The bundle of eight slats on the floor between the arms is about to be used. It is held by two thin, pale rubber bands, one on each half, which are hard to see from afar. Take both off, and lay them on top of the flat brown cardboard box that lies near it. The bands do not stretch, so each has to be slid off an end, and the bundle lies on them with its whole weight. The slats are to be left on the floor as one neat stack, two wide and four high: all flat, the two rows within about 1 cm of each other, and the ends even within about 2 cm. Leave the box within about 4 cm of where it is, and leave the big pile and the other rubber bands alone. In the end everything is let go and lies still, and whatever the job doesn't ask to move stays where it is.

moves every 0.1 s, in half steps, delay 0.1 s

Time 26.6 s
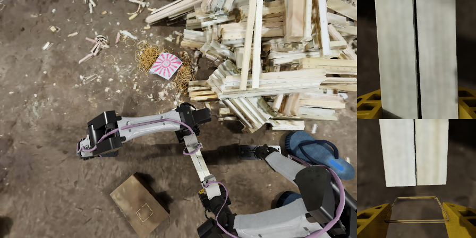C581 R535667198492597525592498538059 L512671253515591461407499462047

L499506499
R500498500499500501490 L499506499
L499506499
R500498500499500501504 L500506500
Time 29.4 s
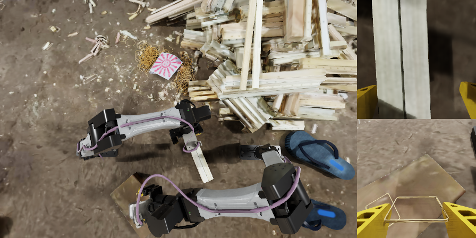C581 R458647192418555482482504598059 L510669255511590459407495463094

R432522477500480530504 L463406569513504501500
R460528478498488520500 L453406584516504503500
R470526479498492517490 L449408591519504503500
R476522482498492514490 L454414588517502502500
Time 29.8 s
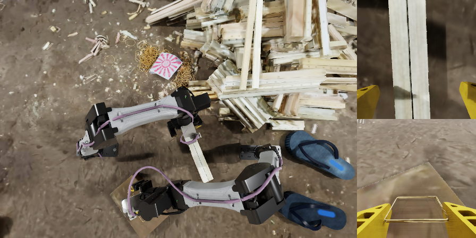C581 R450655192417550477473501596059 L507659266511592462408496462094

R479520484498494514504 L460420582517502499500
R482512484498494514500 L466440553513502501500
R484508485498494514490 L474456530511504502500
R487506488498494511490 L477470511507504504500
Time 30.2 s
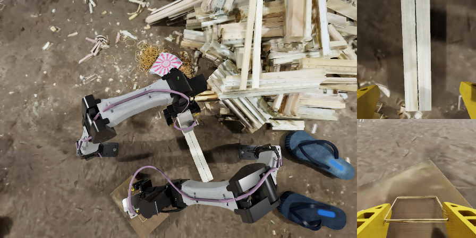C581 R449657192416549476473501596059 L505652276513593465408498461094

R487508488499494510504 L482472508509504502500
R488508489499494510500 L486472509509504502500
R489508488499494510490 L488472508508504499500
R490506491501496508490 L491474508507502501500
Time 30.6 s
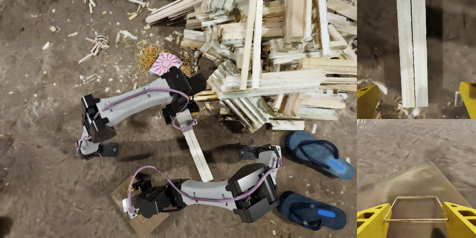C581 R448657191415547475472501596059 L504651276511594467407498462094

R494504492500498506504 L492482503
R497504495 L495486503
R498502496500498500490 L499490501
R501502496 L500494500
